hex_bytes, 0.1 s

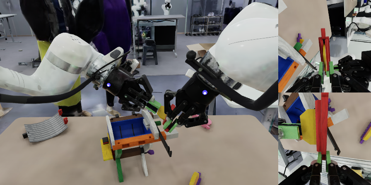R 75 326 463, -51 85 13, 82 52 -23, 11. L 41 307 531, 83 51 -24, 49 -86 -15, 14. Camera 567, -1 44 90, 100 2 0

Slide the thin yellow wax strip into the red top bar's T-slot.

8188537C58107F972AFFF800800800800800800D88
